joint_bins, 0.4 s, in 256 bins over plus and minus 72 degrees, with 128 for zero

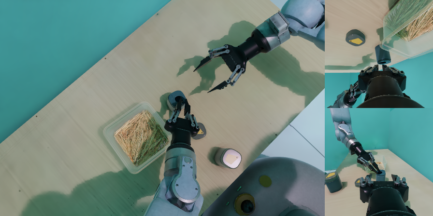R joints -43 52 9 60 22 14 -68, 491 -191 120, 29 88 -38, 95 -32 0, 73. L joints -24 -86 125 -81 85 33 19, 498 -117 84, 47 -71 -53, 87 47 14, 15. Camera 449 38 756, 12 -14 -98, -76 -65 0

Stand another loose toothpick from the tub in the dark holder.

128 128 128 128 128 128 128 181 121 137 119 120 123 120 117 39
